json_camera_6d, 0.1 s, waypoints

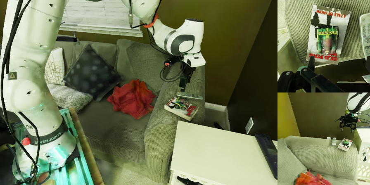R 256 -30 835, 8 77 63, 52 -57 64, 88. Camera 565, -2 -81 -58
{"arm": {"position": [0.256, -0.030, 0.835], "rotation": [-0.851, -0.276, 0.447, 0.519, -0.571, 0.636], "gripper": 0.088}}

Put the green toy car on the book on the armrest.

{"arm": {"position": [0.242, -0.031, 0.822], "rotation": [-0.861, -0.262, 0.437, 0.505, -0.550, 0.665], "gripper": 0.088}}
